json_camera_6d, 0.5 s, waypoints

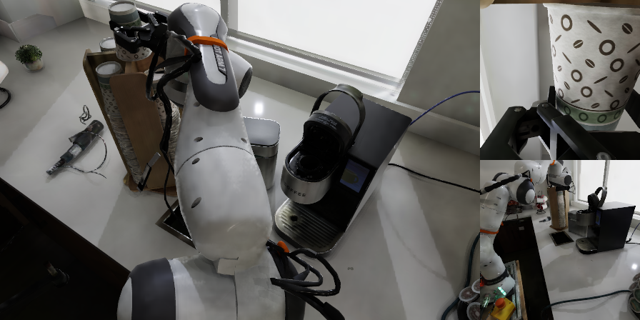R -269 -328 717, -82 -50 28, -57 62 -55, 71. Camera 866, 0 -66 -75
{"arm": {"position": [-0.269, -0.328, 0.717], "rotation": [-0.104, 0.605, 0.790, -0.566, 0.617, -0.547], "gripper": 0.071}}

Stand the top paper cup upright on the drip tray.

{"arm": {"position": [-0.269, -0.319, 0.730], "rotation": [-0.107, 0.603, 0.790, -0.564, 0.617, -0.548], "gripper": 0.071}}
